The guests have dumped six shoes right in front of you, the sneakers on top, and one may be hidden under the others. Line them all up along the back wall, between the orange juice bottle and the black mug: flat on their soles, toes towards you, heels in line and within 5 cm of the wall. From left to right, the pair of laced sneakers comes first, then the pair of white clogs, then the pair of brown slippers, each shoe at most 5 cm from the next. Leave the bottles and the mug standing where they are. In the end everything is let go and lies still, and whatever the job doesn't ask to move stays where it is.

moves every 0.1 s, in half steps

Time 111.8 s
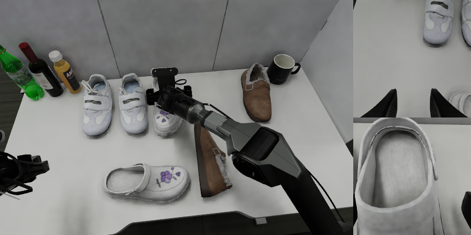C557 R494656374495576565600501506101 L417617297491580559598498518032

R529374470493518511500
R540376473487522515500
R548398474480524518500
R556416476476526520500
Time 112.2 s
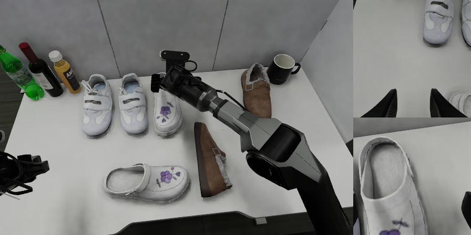C557 R502639370499581558599507491101 L417617297491580559598498518032

R560448479476528522495
R558474477476530524495
R554492474476532524494
R554504472476534524500
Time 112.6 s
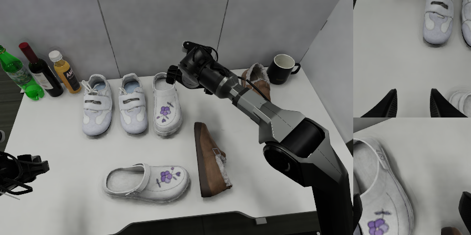C557 R513637366500589546595515472095 L417617297491580559598498518032

R553508468478536522495
R551508466478536522500
R549506464480538522495
R547504464480538522500
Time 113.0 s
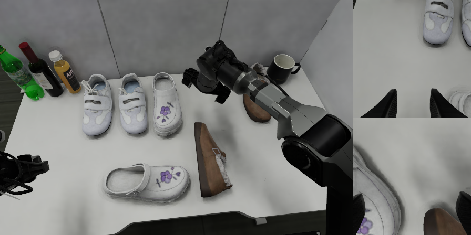C557 R523640360500595533584518449089 L417617297491580559598498518032

R545502462480538522495
R543502459480538520500
R542502455480538520495
R540502453480540520500
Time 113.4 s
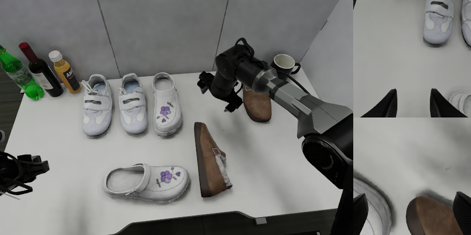C557 R532642353496598521569517430083 L417617297491580559598498518032

R538502453480540518500
R536502451480540518500
R532500450480540518494
R530500448480540518494
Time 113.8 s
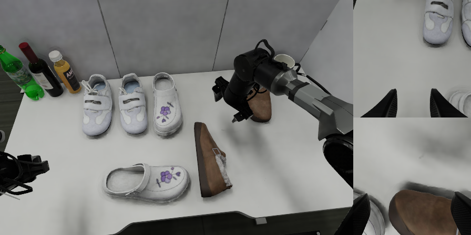C557 R540644345492599510549513414078 L417617297491580559598498518032

R526500450481540516494
R524502450481540516500
R518502451478540518495
R514502455478542518500
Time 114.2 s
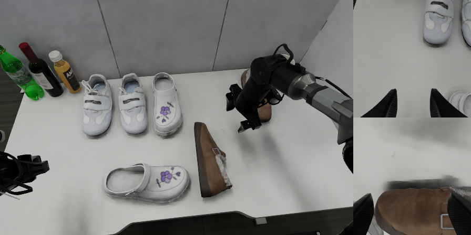C557 R545645336485599500527504404072 L417617297491580559598498518032

R510502457478540518495
R507502458478540518500
R505500460478540518495
R503500460480540518500
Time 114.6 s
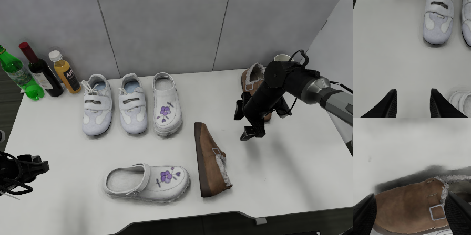C557 R548646329475597491504492400066 L417617297491580559598498518032

R501498462478540518495
R499496464479540516500
R497496466479542516500
R497496464479542516500
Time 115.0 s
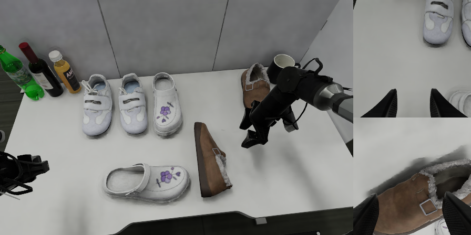C557 R549647323465593486482479404062 L417617297491580559598498518032

R495496463476540518494
R493498467476540518494
R491500467476538518494
R491500467476538520500
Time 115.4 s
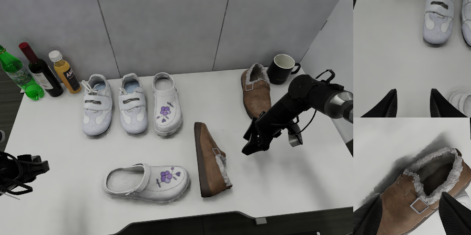C557 R549648317453587482465463414055 L417617297491580559598498518032

R490500469476538520495
R488498473476538520500
R488498477476538518495
R488496481477536516500
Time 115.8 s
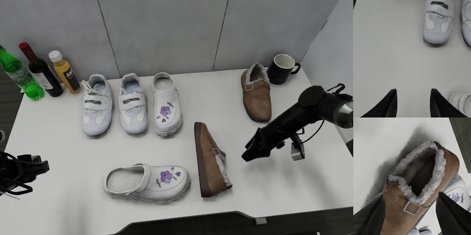C557 R549648311441579481453447430049 L417617297491580559598498518032

R489494489485526513500
R489494491485524513500
R491494489485526513500
R491494489485526511500
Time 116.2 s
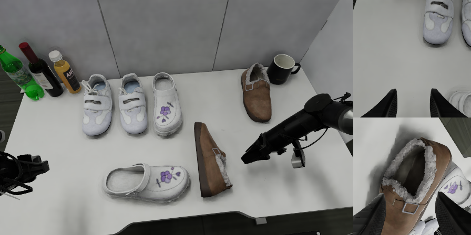C557 R548648309434573482447438442048 L417617297491580559598498518032

R491492491485526513500
R491492493485528513500
R490492497487524511500
R492492499489518507500
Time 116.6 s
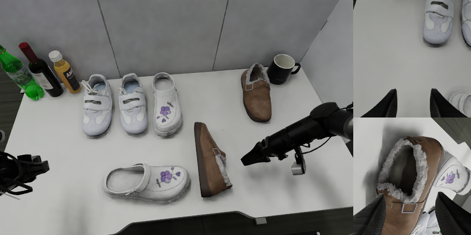C557 R548648307427567485444430455048 L417617297491580559598498518032

R494494502496510504500
R494494504498506502500
R494496504
R494496504
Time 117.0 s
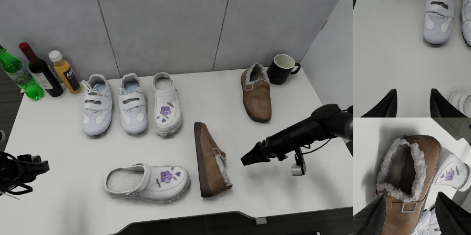C557 R547648307426566486444429458048 L417617297491580559598498518032

R496496504
R496496504
R498498504
hold
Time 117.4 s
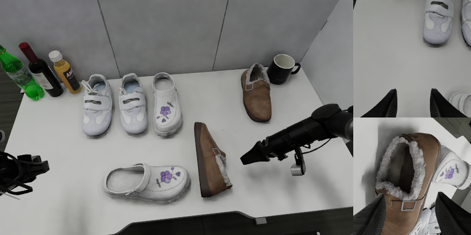C557 R547647308426566487443428459048 L417617297491580559598498518032

hold
R490504499498498502500
R482510497496494504500
R463522489491490509500
R449534484485486513500
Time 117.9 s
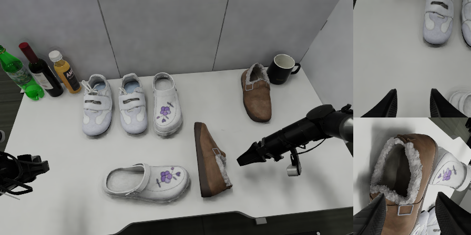C557 R544649307425563483446425461048 L417617297491580559598498518032

R443538481485486515500
R443540479487486515500
R447536480491488511500
R451536480493490509500
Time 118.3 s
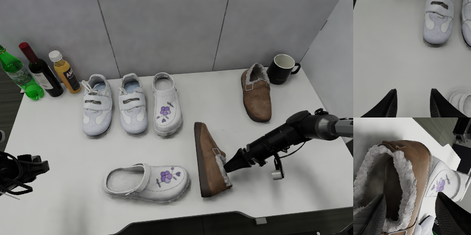C557 R535655303422556474454419463048 L417617297491580559598498518032

R459532481496494506500
R463530481
R473524484
R481520486
